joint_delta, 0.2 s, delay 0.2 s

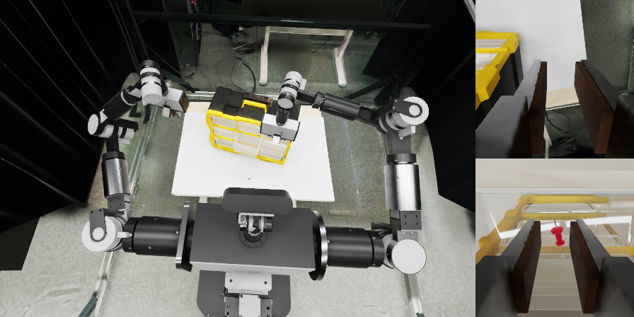R joints 22 93 -3 -71 108 93 -93, 439 -97 253, 7 -2 -100, 23 97 0, 16. L joints -12 74 -36 -90 -94 124 117, 489 321 352, 17 -4 -99, 22 97 0, 16. Camera -146 35 1209, 46 2 -89, 6 -100 0

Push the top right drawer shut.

R548504532544531555474498 L500500500500500500500499
